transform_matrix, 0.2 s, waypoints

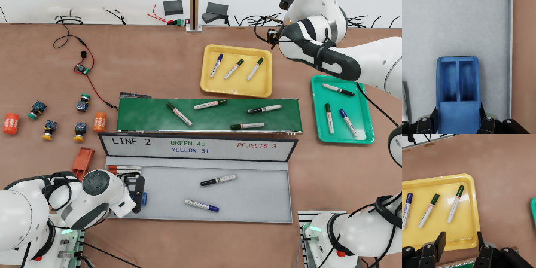R 664 -330 264, 23 -2 -97, -25 -97 -4, 47. L 129 265 31, 0 0 -100, -100 7 0, 52. Camera 7 3 1092, 34 -3 -94, -1 -100 3
right matrix: 0.941 -0.247 0.229 0.664 -0.250 -0.968 -0.018 -0.330 0.226 -0.040 -0.973 0.264; gripper: 0.047
left matrix: -0.068 -0.998 -0.003 0.129 -0.998 0.068 -0.002 0.265 0.002 0.003 -1.000 0.031; gripper: 0.052

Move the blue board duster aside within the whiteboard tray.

right matrix: 0.893 -0.318 0.319 0.699 -0.326 -0.945 -0.030 -0.252 0.311 -0.078 -0.947 0.208; gripper: 0.049
left matrix: -0.048 -0.999 -0.006 0.128 -0.999 0.048 -0.005 0.259 0.005 0.006 -1.000 0.030; gripper: 0.019
